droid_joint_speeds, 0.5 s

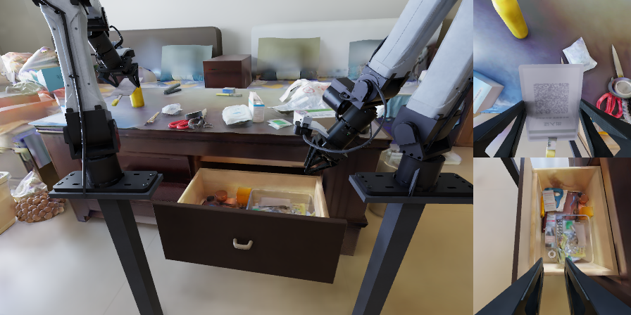R joints 28 80 12 -1 -28 -49, 144 -145 494, 7 56 -82, 99 -13 0, 33. L joints 23 110 90 -42 15 22, 450 457 661, 52 -5 -85, -6 -100 3, 77. Camera -408 1 801, 89 7 -45, 6 -100 -3

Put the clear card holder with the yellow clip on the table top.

[0.00, 0.00, 0.00, 0.00, 0.00, 0.00, 0.66, 0.05, 0.58, 0.70, -0.33, -0.06, 0.07, 0.33]
